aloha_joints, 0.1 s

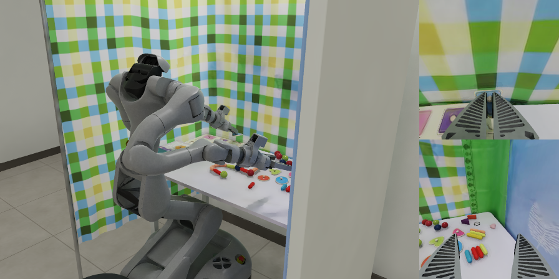R joints -143 7 25 -164 26 -22 -7, 326 -421 176, 88 -32 -35, -35 -94 -2, 119. L joints 50 8 15 -100 -30 58 28, 742 134 85, 84 -3 -54, -4 -100 0, 11. Camera -1012 -1138 825, 72 60 -34, 64 -77 0
[0.877, 0.133, 0.270, -1.745, -0.519, 1.005, 0.483, 0.09, -2.497, 0.121, 0.443, -2.864, 0.450, -0.389, -0.130, 0.99]

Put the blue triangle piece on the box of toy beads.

[0.873, 0.127, 0.265, -1.749, -0.524, 1.015, 0.485, 0.06, -2.497, 0.121, 0.443, -2.864, 0.450, -0.389, -0.130, 0.99]
